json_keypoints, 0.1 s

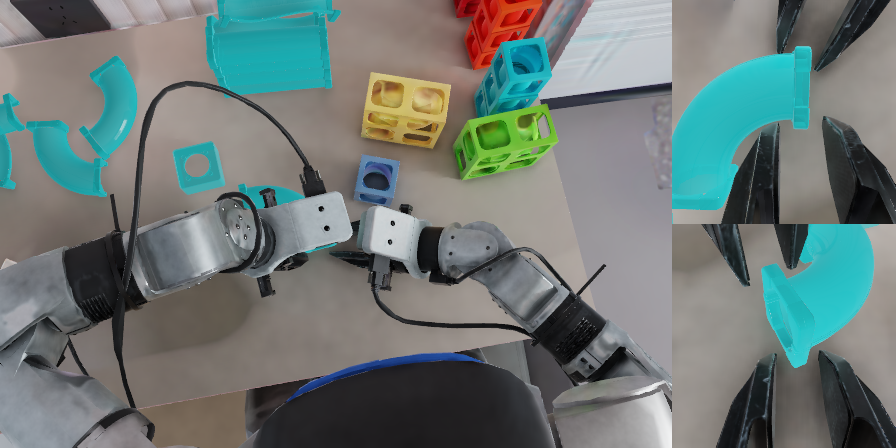R 212 -5 12, 31 82 -47, 93 -36 0, 21. L 212 45 46, 4 -35 -94, -100 -8 -1, 21. Camera 99 22 709, 19 -4 -98, -20 -98 0
{"right": {"points": [174.0, -103.5, 68.9, 192.3, 2.7, 12.3, 230.9, -12.1, 12.1]}, "left": {"points": [207.8, 86.4, 158.3, 191.8, 43.0, 45.8, 232.3, 46.1, 46.1]}}

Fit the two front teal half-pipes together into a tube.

{"right": {"points": [174.1, -103.7, 69.0, 191.8, 2.8, 12.4, 231.9, -12.5, 12.2]}, "left": {"points": [208.0, 86.3, 158.2, 190.9, 42.9, 45.7, 233.5, 46.2, 46.0]}}
